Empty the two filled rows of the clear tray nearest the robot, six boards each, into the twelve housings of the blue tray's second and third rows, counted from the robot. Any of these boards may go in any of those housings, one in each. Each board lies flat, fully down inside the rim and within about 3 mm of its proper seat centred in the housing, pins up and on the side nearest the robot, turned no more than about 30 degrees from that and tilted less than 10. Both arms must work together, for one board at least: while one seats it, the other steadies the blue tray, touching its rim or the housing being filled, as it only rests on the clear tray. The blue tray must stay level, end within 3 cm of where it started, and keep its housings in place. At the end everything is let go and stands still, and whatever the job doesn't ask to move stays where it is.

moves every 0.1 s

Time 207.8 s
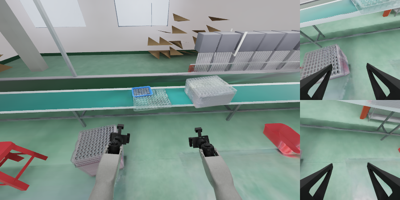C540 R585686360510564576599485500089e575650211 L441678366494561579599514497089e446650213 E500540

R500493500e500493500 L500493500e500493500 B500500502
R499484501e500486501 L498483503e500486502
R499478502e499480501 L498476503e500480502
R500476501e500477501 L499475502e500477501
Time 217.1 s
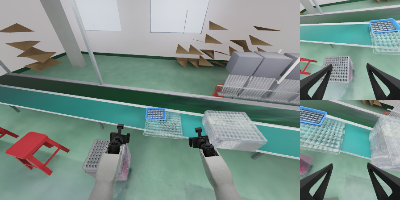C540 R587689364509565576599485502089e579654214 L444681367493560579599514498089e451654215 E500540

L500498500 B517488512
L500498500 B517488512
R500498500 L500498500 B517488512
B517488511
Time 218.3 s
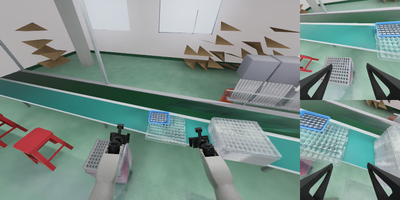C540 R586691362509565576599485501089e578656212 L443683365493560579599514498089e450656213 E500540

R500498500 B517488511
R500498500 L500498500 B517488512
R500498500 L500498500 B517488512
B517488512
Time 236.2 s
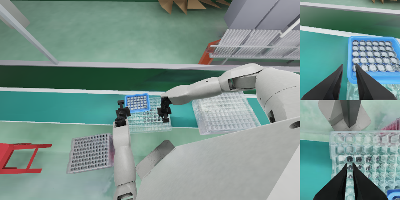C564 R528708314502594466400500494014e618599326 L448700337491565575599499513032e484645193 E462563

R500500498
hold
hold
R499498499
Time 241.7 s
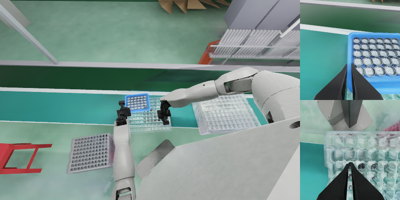C564 R528716312503594465400500493008e616603325 L448707339492565576599499512011e481645196 E462563

R499487505
R499481505 L500498500
R499476504 L500498500
R500470505501502500494 L500498500
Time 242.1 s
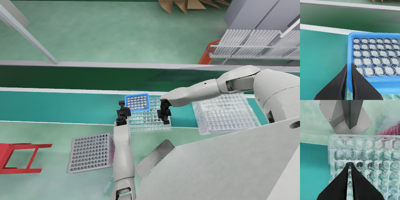C564 R528710311503593465400501492008e617601326 L448707339492565576599499512011e481645196 E462563

R499465507501504500494
R492465514501504500494
R486468520501504500494
R485475518501503501494 L500498500
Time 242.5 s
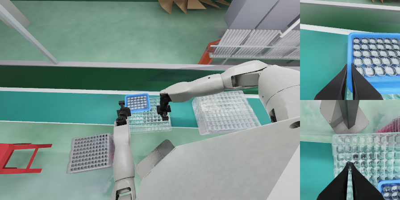C564 R525699316502594465400501497008e619597328 L448707339492565576599499512011e481645196 E462563

R480485520
R476493523500502500494
R473496523
R471495522500502501494 L500498500
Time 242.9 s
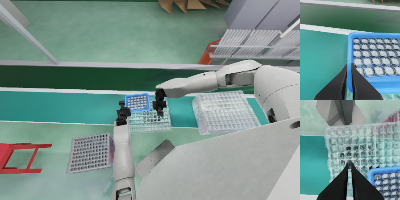C564 R517697324501594466400501499008e613598330 L448707339492565576599499512011e481645196 E462563

R470494525500503501494 L500498500e495498499
R472494525 Le495498499
R472495525500502501494 L499499499
R471495525500503500494
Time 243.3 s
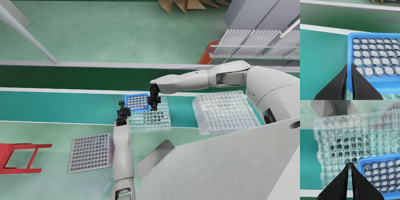C564 R508697332500594466400500502008e605600332 L448707339491564576599499512011e481645196 E462563

R473495524
R471494524500502501494
R472495523500502501494 L499498500
R475496522500503501494 L499498500
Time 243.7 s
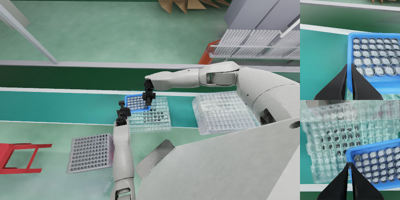C564 R497697343499594466400501506008e594603333 L448707339492564576599499512011e481645196 E462563

R484495512 L499498500
R488498509 L499498500
R489501510 L499498500
R489502511500500499494 L500498500
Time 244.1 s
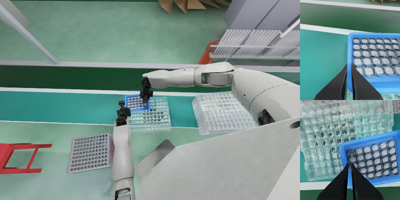C564 R492698347498594466400500508008e588604334 L448707339492564576599499512011e480645196 E462563

R489499506 L500498500
R492499502 L500498500
R498501499
R501503498 L500498500
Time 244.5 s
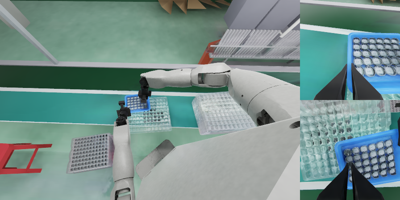C564 R490699348498594466400500507008e585605333 L448707339492564576599499512011e480645196 E462563

R502504498
R501503499
R501503498 L500498500
R500502498
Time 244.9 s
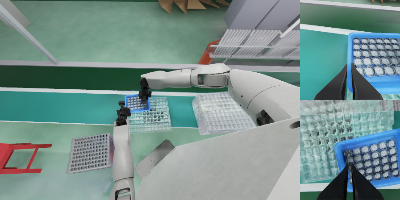C564 R490701347498594466400501507008e585605333 L448707339492564576599499512011e480645196 E462563

L500498500
L500498500
R500498500
R500498500
R500498500
R500498500
R500498500 L500498500
R500498501
R500498500
R500498500
R500498500
R500498500
R500498500
R500501499
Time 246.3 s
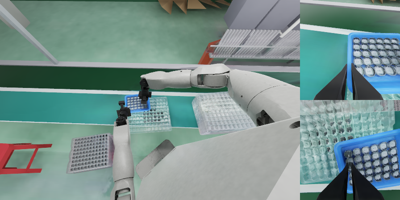C564 R490702347498594466400500507008e585606333 L448707339492564576599499512011e480645196 E462563

R500503498
R501505497
R501505496
R500504497
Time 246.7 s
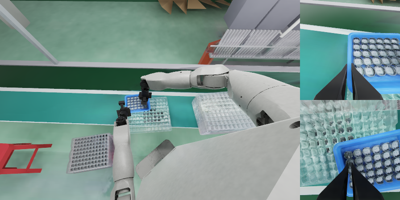C564 R490704346498594466400500507008e584606332 L448707339492564576599499512011e480645196 E462563

R500504497
R499501498
hold
hold
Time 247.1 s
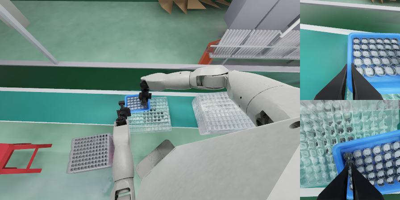C564 R490705346498594466400500507008e584607332 L448707339492564576599499512011e480645196 E462563

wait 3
L500498500
hold
L500498501
hold
L500498500
L500497501
L500498501
R501500500 L500498500
R501501500 L500497501
R501502500 L500498500
R500503500
R500503500 L500498500
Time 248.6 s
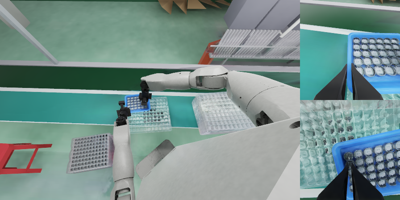C564 R490706346498594466400500507008e584607332 L448707339492564576599499512011e480645196 E462563

R499502500 L500498500
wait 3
L500498500
L500498500
hold
hold
L500498500
L500498500
L500498500
L500498500
hold
hold
R500498500500500500514
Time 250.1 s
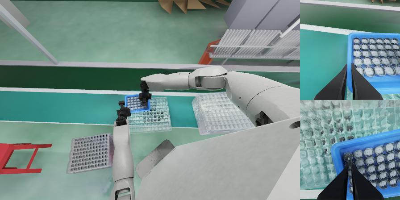C564 R490707346498594466400500507008e583608331 L448707339492564576599499512011e480645196 E462563

R500498499500500500507
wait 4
R500496503
R500494505
R500487505
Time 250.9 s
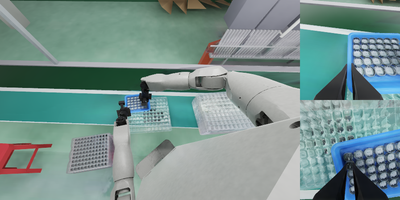C564 R490707346498594466400501507014e583608331 L448707339492564576599499512011e480645196 E462563

R500482504
R513484495
R525488488500498500500
R530493487
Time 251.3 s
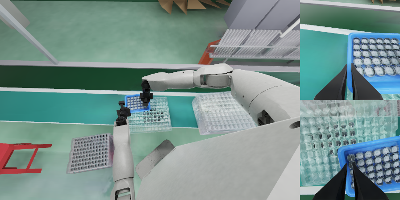C564 R492701343498594466400499504014e588605332 L448707339492564576599499512011e480645196 E462563

R534497486500498499500
R536499482500498499500
R533499482500498500500
R533499484500498500500 L500498500
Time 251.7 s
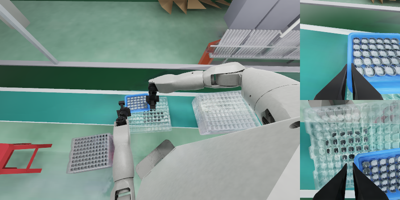C564 R506701336499594466400500501014e601602332 L448707339492564576599499512011e480645196 E462563

R534498484500497499500
R532498484
R532500484500498499500
R531501484500498500500
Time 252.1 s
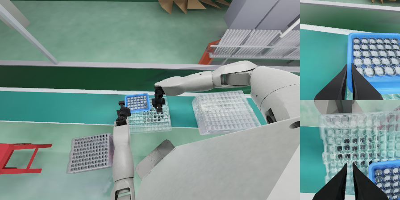C564 R518702330501594466400500497014e611599330 L448707339492564576599499512011e480645196 E462563

R529501485500498500500
R519500491 L500498500
R512503493500498499500
R508506492
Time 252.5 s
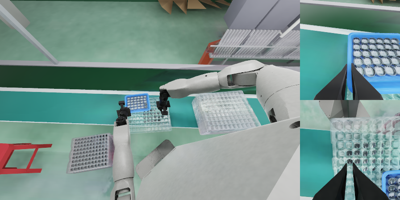C564 R526704326503594466400501495014e617597329 L448707339492564576599499512011e480645196 E462563

R506506491500498500500
R506505491
R504505493 L500498500
R501505495
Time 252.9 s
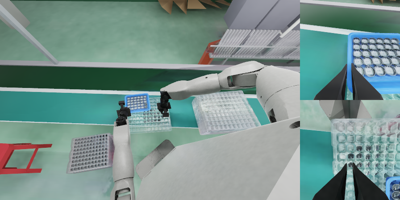C564 R528706324503594467400501494014e617598328 L448707339492564576599499512011e480645196 E462563

R499505497
R498505497 L500498500
R499504497
R500504497
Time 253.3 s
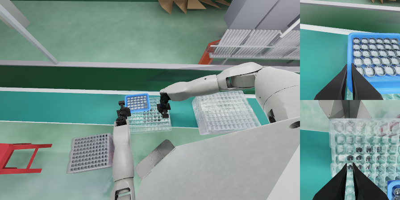C564 R527709323503594466400501493014e616599328 L448707339492564576599499512011e480645196 E462563

R500502498
L500498501
hold
L500498500
L500497501
L500498501
L500498500
R500498500 L500497501
L500498501
R500498500 L500498500
L500497500
R500498500 L500497500
hold
R500503497
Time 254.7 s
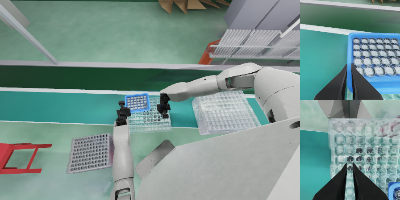C564 R527710322503594466400501493014e616600327 L448707339492564576599499512011e480645196 E462563

R500508494
R500509492
R500508492
R500505495
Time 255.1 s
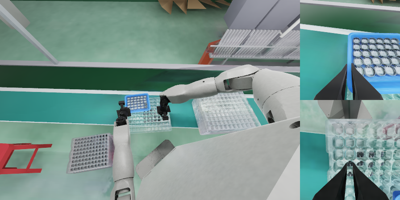C564 R527713319503594466400501493014e615601326 L448707339492564576599499512011e480645196 E462563

R500504497
R500503498
R501503498
R501503498
R501503498
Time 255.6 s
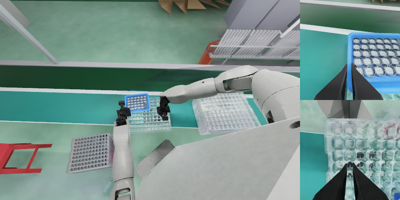C564 R527714319503594466400500493014e615602326 L448707339492564576599499512011e480645196 E462563

R501503499500501500486
R501503498500501500487
R505503499
R506503499
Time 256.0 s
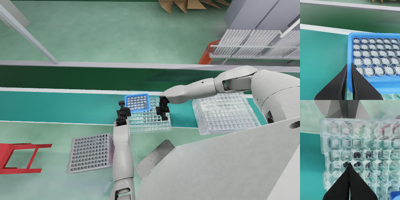C564 R525714319500594466400498493000e614602326 L448707339492564576599499512011e480645196 E462563

R506503499
R506502499
R506501501
R506500504
R506499505
R506499506
R500492504
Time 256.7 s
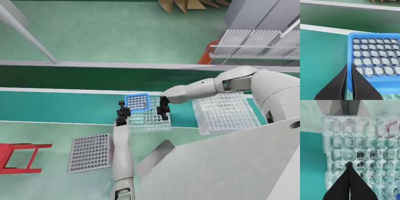C564 R527715320502594466400500494000e615602326 L448707339492564576599499512011e480645196 E462563

R497486503
R498480503
R499475503
R498469505500502501500
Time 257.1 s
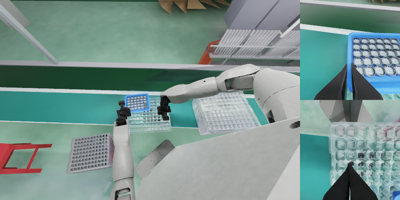C564 R528710319504594465400501493000e616600327 L448707339492564576599499512011e480645196 E462563

R497464508501503501500
R488462514500503501500
R479463519500503501500
R470475527501503502500
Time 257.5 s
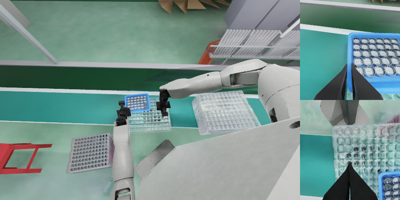C564 R524698324503594465400502497000e617596329 L448707339492564576599499512011e480645196 E462563

R467486529501502502500
R471493524
R471494522499502501500
R470494523
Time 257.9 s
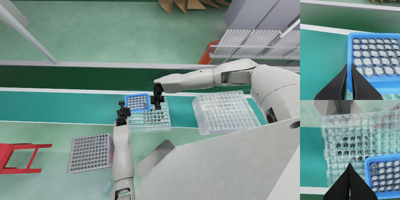C564 R514697334501594466400501500000e608598332 L448707339492564576599499512011e480645196 E462563

R472495523500502501500
R470494523
R468493525500502502500
R470493524
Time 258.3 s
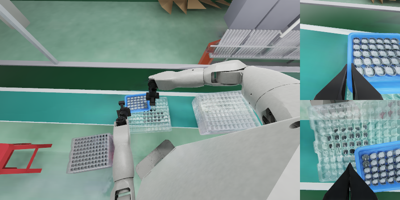C564 R504698343500594466400501503000e598601333 L448707339492564576599499512011e480645196 E462563

R469493523499502501500
R470494523
R472494521500502502500
R481493511
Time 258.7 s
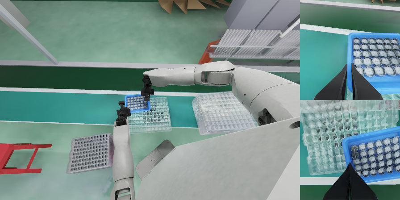C564 R495698351500594466400502505000e589603334 L448707339492564576599499512011e480645196 E462563

R486497508
R487500509
R488501511500500500500
R487498506
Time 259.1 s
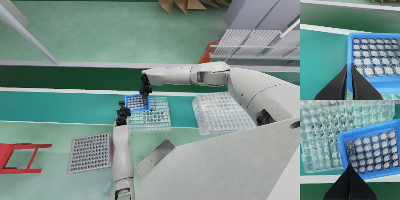C564 R491699355499594466400501506000e583604334 L448707339492564576599499512011e480645196 E462563

R490498501
R495500499
R499503498
R500503499
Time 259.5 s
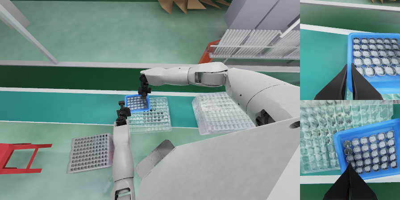C564 R489700355499594466400501506000e581604334 L448707339492564576599499512011e480645196 E462563

R498501497
R498501497
R498501498
hold
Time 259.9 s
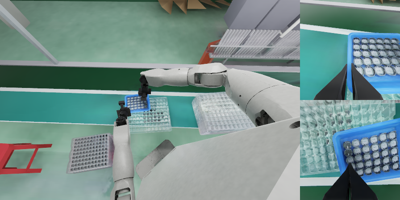C564 R489702354499594466400501506000e581605334 L448707339492564576599499512011e480645196 E462563

R499497499
R498496500
R498496500
R498496500
R498496500
R499497501
R499497501
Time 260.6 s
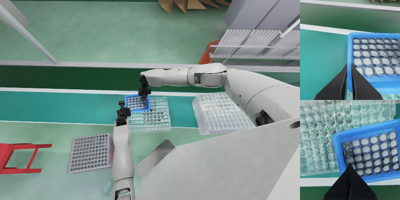C564 R489702354499594466400501506000e581605333 L448707339492564576599499512011e480645196 E462563

R499497500
R500497500
R500498500
hold
hold
R500498500
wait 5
R500498500500500500515
R500498500500500500515
R500498500500500500512
hold
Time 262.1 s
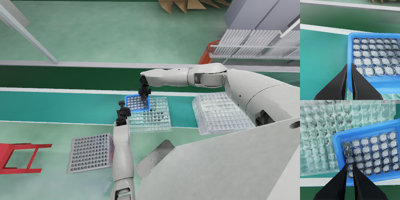C564 R489702354499594466400501506014e581605334 L448707339492564576599499512011e480645196 E462563

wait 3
R500496502
R500494504
R500488504
R499483503
R511488493
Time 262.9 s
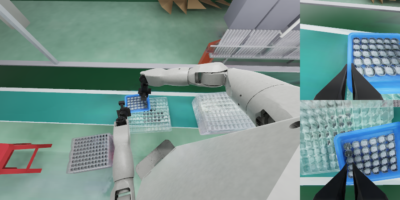C564 R489700353499594465400501504014e581605334 L448707339492564576599499512011e480645196 E462563

R523495485500499500500
R533501480500498499500
R526504485
R526505484500499499500
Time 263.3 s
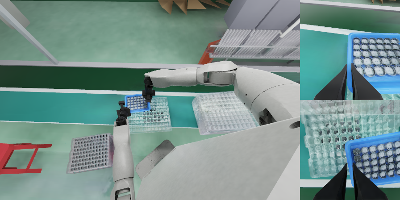C564 R498698348499594465400500503014e591603334 L448707339492564576599499512011e480645196 E462563

R527502482501498500500
R529501475
R522501488
R524502488500499499500
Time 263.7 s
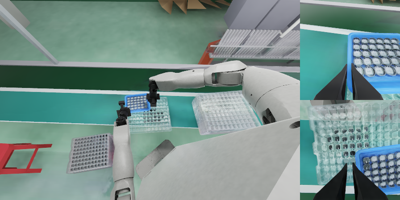C564 R507699340500594466400500501014e602601333 L448707339492564576599499512011e480645196 E462563

R527502483
R529501475499498500500
R525502485
R524504485500498498500
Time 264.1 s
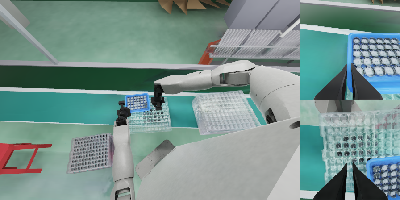C564 R516701333501594465400501498014e610599331 L448707339492564576599499512011e480645196 E462563

R525503482
R525502478500498500500
R521502487
R515506490500499500500
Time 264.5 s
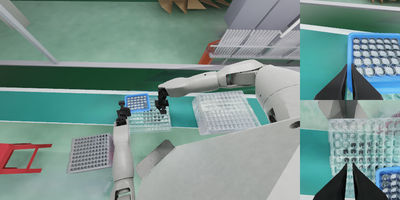C564 R523702327502594465400500496014e615597330 L448707339492564576599499512011e480645196 E462563

R511508490500498500500
R510508489
R509507489
R506504494500499500500
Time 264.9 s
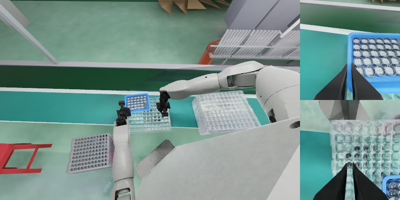C564 R526705324502594465400500494014e617598328 L448707339492564576599499512011e480645196 E462563

R503503497
R502504498
R500506497
R501506496
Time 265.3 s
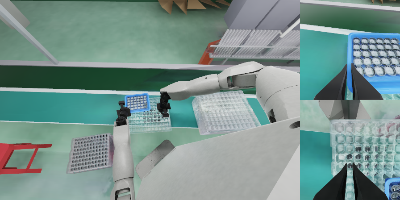C564 R527707323502594466400500494014e617598328 L448707339492564576599499512011e480645196 E462563

R501506497
R500505496
R500503498
hold
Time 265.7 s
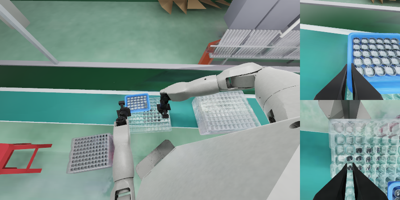C564 R527709322502594466400500494014e616599327 L448707339492564576599499512011e480645196 E462563

hold
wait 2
R500501497
R500504496
R501505495
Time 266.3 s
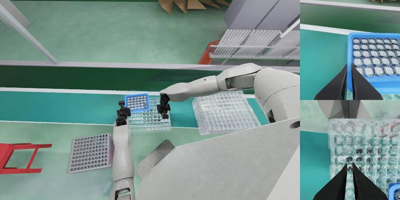C564 R527710321502594466400500494014e616600327 L448707339492564576599499512011e480645196 E462563

R501503496
R501502497
R500503499
hold
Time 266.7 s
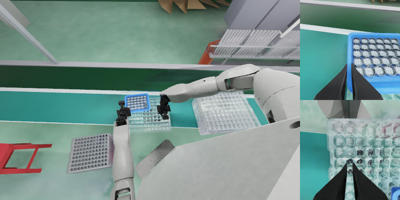C564 R527712320502594466400500493014e616601327 L448707339492564576599499512011e480645196 E462563

hold
hold
hold
hold
R500498500
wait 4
R500498499
hold
hold
R501499500
R501500500
R501502498
R501503497
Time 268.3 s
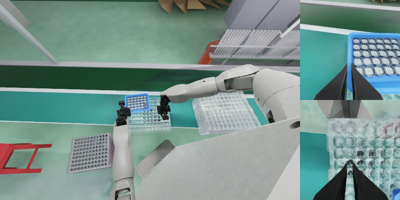C564 R527713320502594466400500493014e616601326 L448707339492564576599499512011e480645196 E462563

R501504496
R501504496
R501503498
R501503499
